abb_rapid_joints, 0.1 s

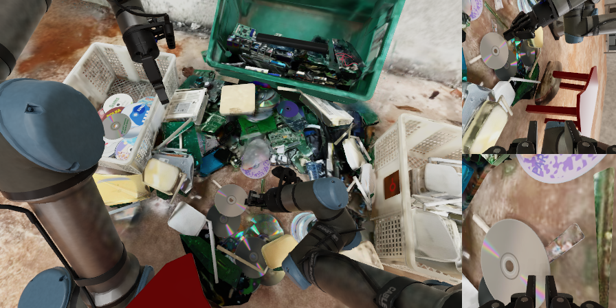R joints -38 -113 -140 13 112 59, 330 -19 33, 1 59 -81, -2 -81 -59, 12. L joints -78 -123 -57 -149 71 78, 492 259 324, -72 -51 -47, -38 -27 88, 30. Camera 154 11 773, 42 8 -90, 19 -98 0
T_ROB_R: MoveAbsJ [-38.1,-112.8,-140.0,12.9,112.0,58.7], vmax, fine, tool0;
T_ROB_R: g_MoveTo 12.0;
T_ROB_L: MoveAbsJ [-78.5,-122.8,-57.4,-149.1,70.9,77.9], vmax, fine, tool0;
T_ROB_L: g_MoveTo 29.8;

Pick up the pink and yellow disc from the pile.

T_ROB_R: MoveAbsJ [-38.3,-113.9,-139.9,14.0,112.1,58.6], vmax, fine, tool0;
T_ROB_R: g_MoveTo 12.1;
T_ROB_L: g_MoveTo 29.7;
